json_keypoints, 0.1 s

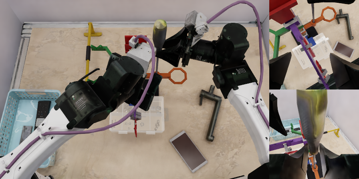R 386 -59 374, 28 96 -2, 96 -28 -1, 25. L 286 8 343, 65 -39 -65, -51 -86 0, 88. Camera -7 1 983, 40 2 -92, 0 -100 -2
{"right": {"points": [352.4, -174.1, 376.3, 364.2, -52.6, 373.8, 407.7, -65.2, 373.5]}, "left": {"points": [208.0, 55.2, 420.3, 258.9, -38.4, 342.9, 314.1, 54.8, 342.3]}}

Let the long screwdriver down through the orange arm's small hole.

{"right": {"points": [354.3, -173.5, 357.2, 378.1, -55.5, 355.8, 397.7, -61.2, 356.0]}, "left": {"points": [207.8, 55.2, 420.1, 258.9, -38.5, 342.9, 314.1, 54.9, 342.3]}}
